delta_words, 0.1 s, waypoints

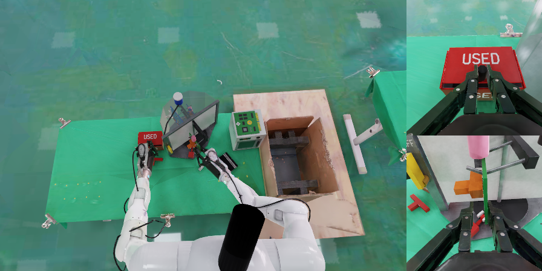R -41 1343 471, -59 37 72, 79 11 60, 22. L -309 1379 521, -6 50 86, 100 0 6, 14. Camera 1468, -1 93 38, 100 1 0

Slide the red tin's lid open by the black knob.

R right 2 down 1 near 1 tipaway 0 open 6 L left 1 down 1 away 20 tipaway 0 close 14
